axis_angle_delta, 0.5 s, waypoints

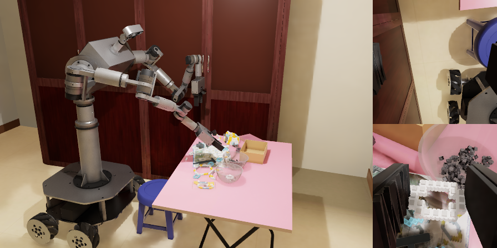R 625 -9 107, 68 36 -64, 47 -88 0, 39. L 352 446 199, 1 0 -100, -2 -100 0, 72. Camera 1036 -1677 859, -32 88 -34, 94 34 0

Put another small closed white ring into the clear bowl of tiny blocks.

right position: 7.9 -13.7 -0.1; rotation: -0.22 0.46 -0.86 8.5; gripper: 3.3
left position: 0.0 0.0 0.0; rotation: 0.18 -0.15 -0.97 0.1; gripper: 7.1
